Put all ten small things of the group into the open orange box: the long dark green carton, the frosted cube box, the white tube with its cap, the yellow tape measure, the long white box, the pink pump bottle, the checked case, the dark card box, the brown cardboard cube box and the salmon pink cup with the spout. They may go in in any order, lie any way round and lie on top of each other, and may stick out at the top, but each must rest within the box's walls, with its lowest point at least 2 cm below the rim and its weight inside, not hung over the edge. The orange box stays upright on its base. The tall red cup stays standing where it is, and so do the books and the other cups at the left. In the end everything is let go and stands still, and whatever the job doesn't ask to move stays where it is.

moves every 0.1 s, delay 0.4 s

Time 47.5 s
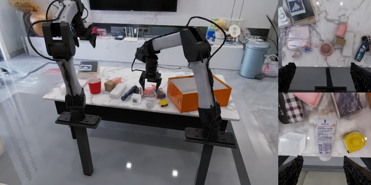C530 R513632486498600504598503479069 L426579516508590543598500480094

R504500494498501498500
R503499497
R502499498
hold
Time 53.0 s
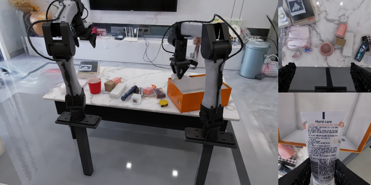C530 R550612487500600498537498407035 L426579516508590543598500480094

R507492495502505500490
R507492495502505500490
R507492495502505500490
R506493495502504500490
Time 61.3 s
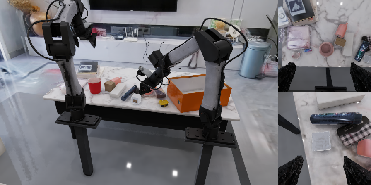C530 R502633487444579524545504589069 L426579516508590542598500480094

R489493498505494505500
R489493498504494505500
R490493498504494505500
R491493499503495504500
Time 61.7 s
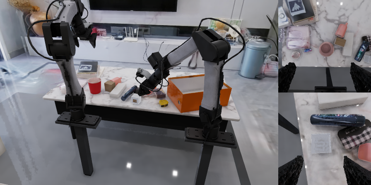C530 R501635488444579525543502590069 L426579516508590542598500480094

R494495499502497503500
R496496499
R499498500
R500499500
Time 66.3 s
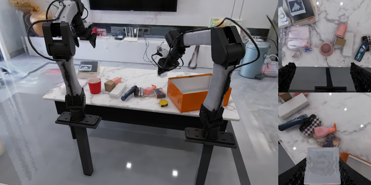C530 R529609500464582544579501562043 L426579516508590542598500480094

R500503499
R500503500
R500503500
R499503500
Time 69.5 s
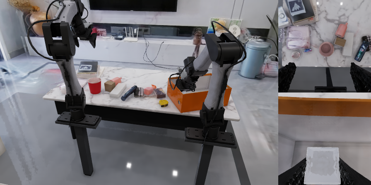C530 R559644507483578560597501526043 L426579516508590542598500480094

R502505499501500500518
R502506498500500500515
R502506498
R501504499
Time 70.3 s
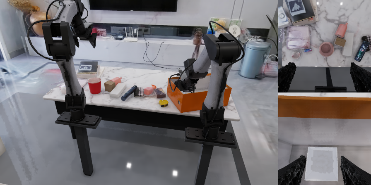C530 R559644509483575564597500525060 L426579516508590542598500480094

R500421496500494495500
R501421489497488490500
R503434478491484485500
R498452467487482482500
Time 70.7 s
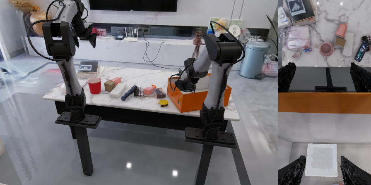C530 R559639508483576562597501525060 L426579516508590542598500480094

R493461460485480480500
R487475459486479480500
R481483460487477480500
R480491463488477481500
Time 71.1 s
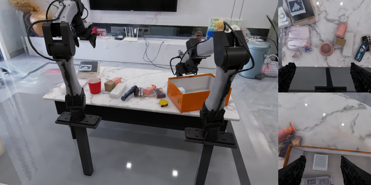C530 R559614510483576563593491535060 L426579516508590542598500480094

R481494467488477482500
R481497472489478483500
R481501474489477483500
R482504474489477483525
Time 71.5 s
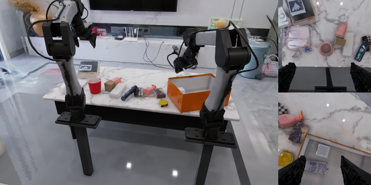C530 R553608502486585551582481554060 L426579516508590542598500480094

R483503475489476484525
R483502476490476485513
R483503476490476486500
R483505476489475486500
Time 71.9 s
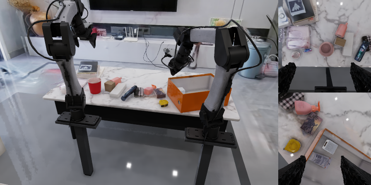C530 R546609496488590541565476572072 L426579516508590542598500480094

R484506476489475487500
R485507477489475487500
R485508476488474488500
R485510477488474489500
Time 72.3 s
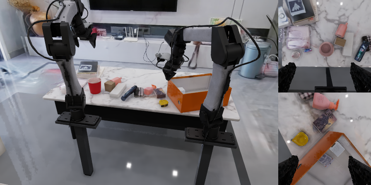C530 R538612492490595531544476587084 L426579516508590542598500480094

R485511477488473490500
R486515476487473491500
R487517477487472492500
R491520479487474493500
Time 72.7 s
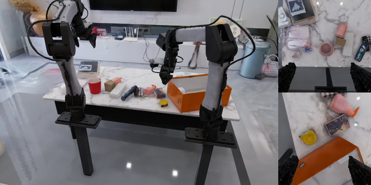C530 R532617488493597521520480596084 L426579516508590542598500480094

R494519481487476494500
R496517482488479496500
R497510483490484498500
R499508483492488499500
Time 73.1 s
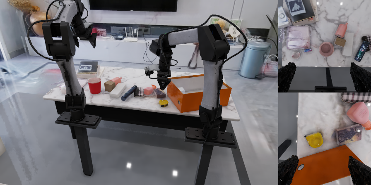C530 R528624486498599512496488599084 L426579516508590542598500480094

R500509484493490499500
R501511484492492499500
R501511485492493499500
R501511486492494499500
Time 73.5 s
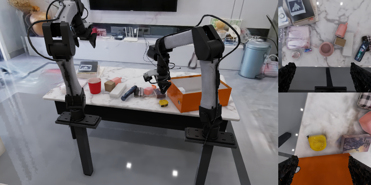C530 R527629485500600507482493598084 L426579516508590542598500480094

R502512485492494499500
R502512485492494499500
R501509485493495499500
R501505486493496499500
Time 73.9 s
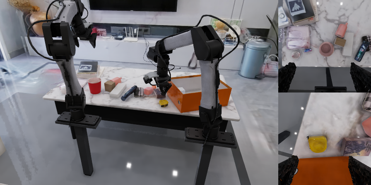C530 R528632485500600507478494597084 L426579516508590542598500480094

R501503486493497500500
R501502485493497499500
R502502485493497499500
R502502485493497499500
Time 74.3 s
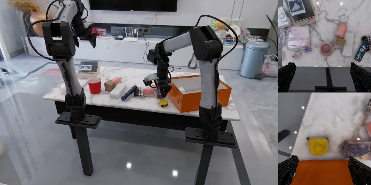C530 R528634484501600506475494597084 L426579516508590542598500480094

R503502485493497499500
R503502486493498498500
R504502489495499498500
R503501493497500498500
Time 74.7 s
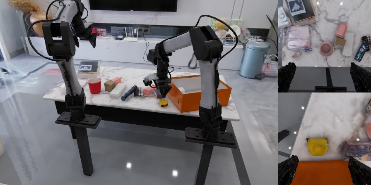C530 R527634484500600506474495596084 L426579516508590542598500480094

R502499497
hold
hold
hold
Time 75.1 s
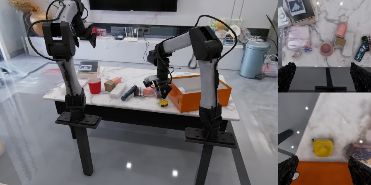C530 R528635481501600500473500596084 L426579516508590542598500480094

hold
hold
hold
hold
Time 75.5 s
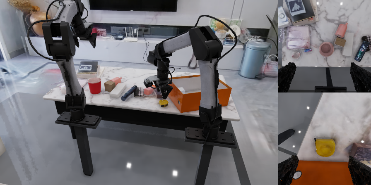C530 R529635481502600499473501596084 L426579516508590542598500480094

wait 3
R502511503
R505522504501501501500
R507532505
R506536508502502501500
R504533513503501502500
R502529513503500503500
R500518512504500503500
R498510511503499503500
R496505509503499502500
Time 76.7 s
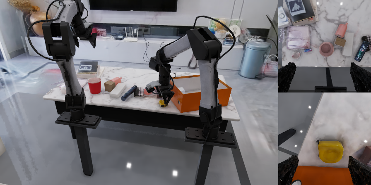C530 R532645479503600497475504597084 L426579516508590542598500480094

R497504507
R498504506
R498504506
R499504505501499501460
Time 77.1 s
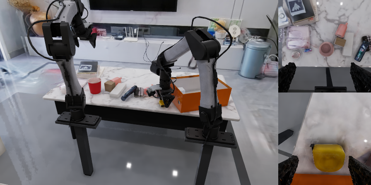C530 R532648481502600498475502597084 L426579516508590542598500480094

R500503503501499501460
R500501502500500501462
R500500500500500500481
R500500499500500500482
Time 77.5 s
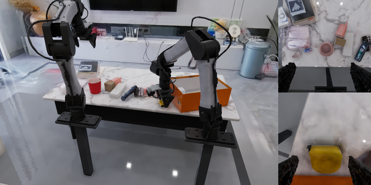C530 R532649482502600500475501597066 L426579516508590542598500480094

R500500500500500500482
R500500499500500500482
R500480499
R500460499500501500490
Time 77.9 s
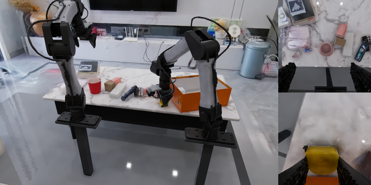C530 R532649482501600500474500597046 L426579516508590542598500480094

R500437499500509500490
R499417501501517501490
R502410498501524501490
R506412491499529500490
R514425485496531498490
R519434482495532498490
R529453483496532498490
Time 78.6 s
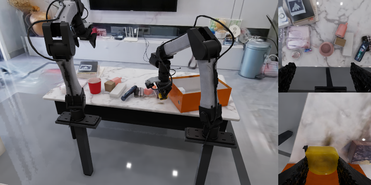C530 R529632486499600502484497599046 L426579516508590542598500480094

R536468485497532498490
R539478486498531499490
R538481489499531499490
R537485489499530499490
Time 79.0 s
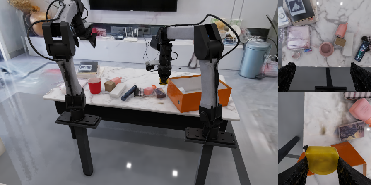C530 R532614487499600501511499599046 L426579516508590542598500480094

R535487490500530499490
R524488489500521500490
R521488489501519500490
R520488490501518500490
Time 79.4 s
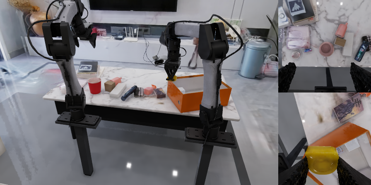C530 R543611487500600499540500592046 L426579516508590542598500480094

R521488491501519500490
R515488492501515500490
R512488491501512500490
R511488490501511500490
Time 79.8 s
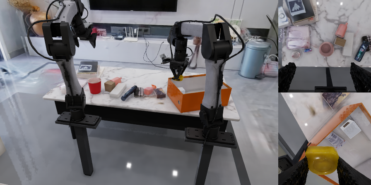C530 R551612486501600498558501582046 L426579516508590542598500480094

R512488490501511500490
R512488491501511500490
R511488491501510500490
R511488490501510500490
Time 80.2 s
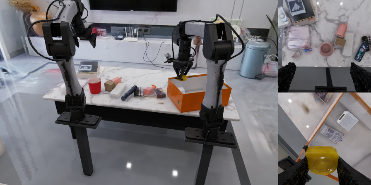C530 R555612487501600498567501574046 L426579516508590542598500480094

R509488490501509500490
R506488490501506500490
R503488490501504500490
R502488490501503500490
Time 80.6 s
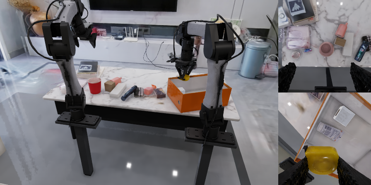C530 R559612488500600498573501568046 L426579516508590542598500480094

R502488489501503500490
R502488490501503500490
R502490491
R501494493
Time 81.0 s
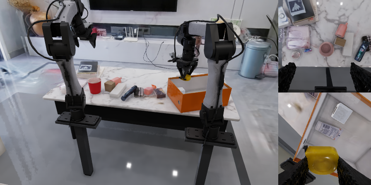C530 R560611488500600498575501566046 L426579516508590542598500480094

R501498497
hold
hold
hold
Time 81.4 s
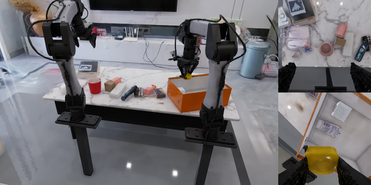C530 R560608485500600500576500564046 L426579516508590542598500480094

hold
R509510502501503500490
R518519503501506500490
R526528504501509500490
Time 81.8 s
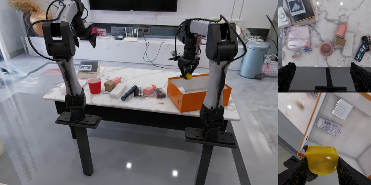C530 R560608485500600499577501564046 L426579516508590542598500480094

R527528510504510500490
R526528513506510500490
R525527515507510500490
R526527516507511500490
R526527516507512500490
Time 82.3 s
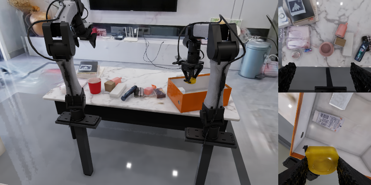C530 R568616482501600493583503556046 L426579516508590542598500480094

R527528516507512499490
R527530515506512499490
R527532515505511499490
R528534515504511499490
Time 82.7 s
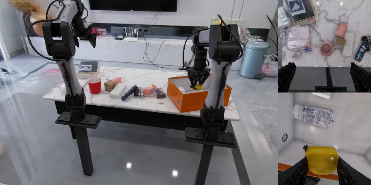C530 R577625483500600494590502544046 L426579516508590542598500480094

R528538514503509500490
R527541514502508500490
R519539513503504500490
R511537513503501499490
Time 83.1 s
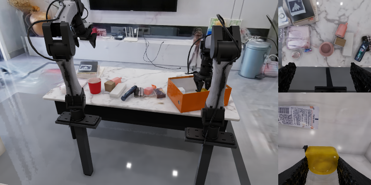C530 R586632484500600497595501531046 L426579516508590542598500480094

R504526511503498499490
R502518511503498500490
R502511510503498500490
R501510507
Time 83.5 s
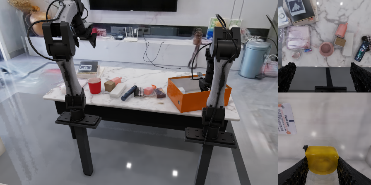C530 R593643485500600497597501523046 L426579516508590542598500480094

R500510505501498500518
R500510504500498500518
R500508503500498500515
R500506502
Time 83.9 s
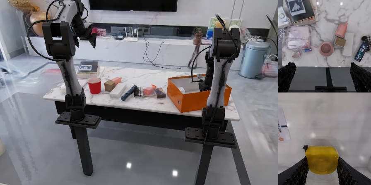C530 R593645486501600499597500523046 L426579516508590542598500480094

R499503501
hold
R499481500
R498461499
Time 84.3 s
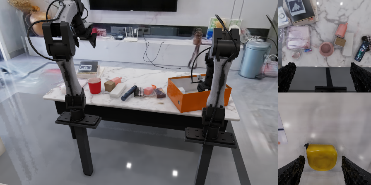C530 R593647487501600500597500524063 L426579516508590542598500480094

R491440501500501501500
R483423503
R472417501502505501500
R462419495501507501500
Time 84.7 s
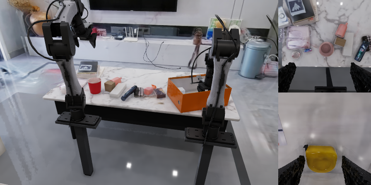C530 R593646487500600498597500524063 L426579516508590542598500480094

R452430492499511502500
R447438490499514502500
R449453490499515502500
R454465491500516502500
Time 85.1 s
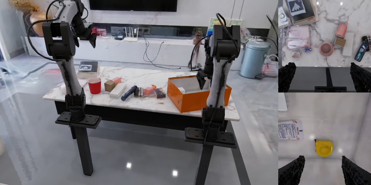C530 R588625493501600504597498525063 L426579516508590542598500480094

R459478492500517502489
R461484496502518502489
R460487500503518502494
R459488504504517502500
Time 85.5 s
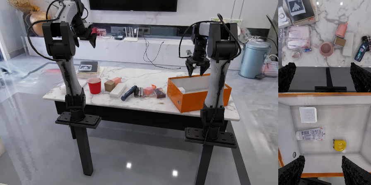C530 R570611494499600506598500519063 L426579516508590542598500480094

R459489507504517502500
R459492510505518502500
R460494511505518502500
R460494513507518502500
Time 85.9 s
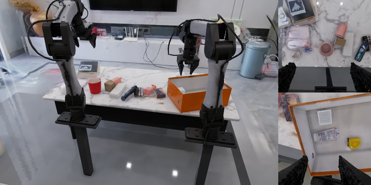C530 R557609493498600507600502508053 L426579516508590542598500480094

R459495516508518502500
R460495518508518502500
R461497519509518502500
R462499520509518502500
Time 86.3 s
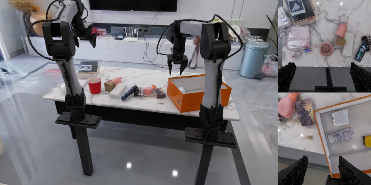C530 R543610493496600507600504497053 L426579516508590542598500480094

R462500520509517502500
R462500521510517502500
R462501522510517502500
R462501521510517502500
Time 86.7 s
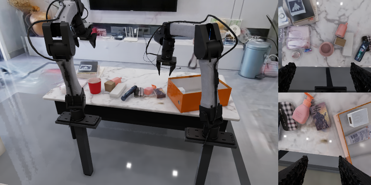C530 R529613495494599510599507485053 L426579516508590542598500480094

R461501522510516502500
R461501522510516502500
R461502522509515502500
R461502521509515502500
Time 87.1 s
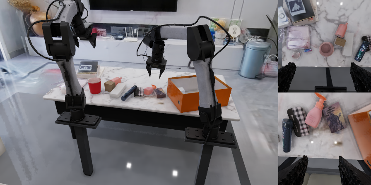C530 R516617498493599513596510475053 L426579516508590542598500480094

R463505519509515502500
R464507517509514502500
R476503514508512501500
R480504513508511501500
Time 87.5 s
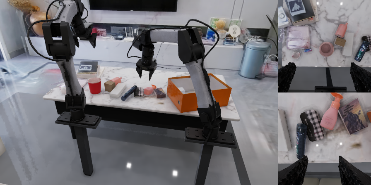C530 R503621502493598517593513466053 L426579516508590542598500480094

R484505511508510501500
R483506511508510502500
R485504510508508501500
R488506508507507500500
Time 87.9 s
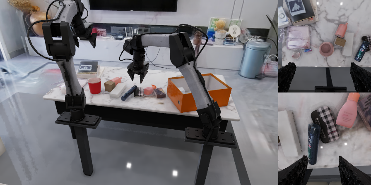C530 R494626503493598519590515459053 L426579516508590542598500480094

R492506507506506500500
R494507506506505499500
R496508505505505498500
R497509504505504498500
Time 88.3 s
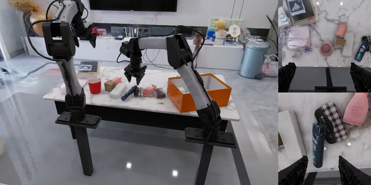C530 R489629504491597522587518455053 L426579516508590542598500480094

R497509504505504498500
R497510503504504498500
R497506504505504498500
R498504505505504498500
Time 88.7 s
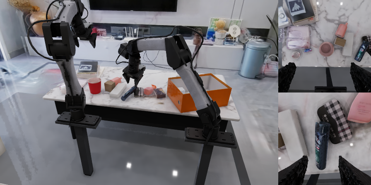C530 R487631504490597524586520454053 L426579516508590542598500480094

R500503505504504497500
R501502505504504497500
R502502505504504497500
R501500505504503497500
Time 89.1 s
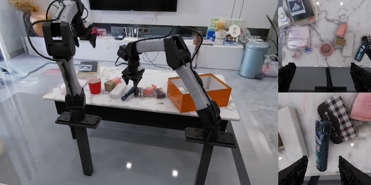C530 R486633503490597524586521453053 L426579516508590542598500480094

R501499504504503498500
R500499504503502499500
R500498503
R500498502
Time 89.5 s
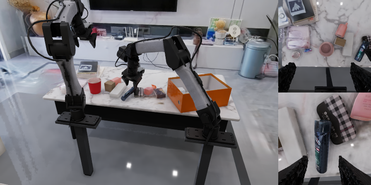C530 R486634504492596525586520452053 L426579516508590542598500480094

hold
hold
hold
R495510497499499500516
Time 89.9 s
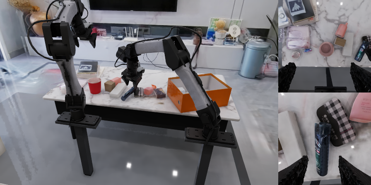C530 R486634505494596528585520451053 L426579516508590542598500480094

R490520495499499500516
R486530492499499500509
R485538489
R488536490
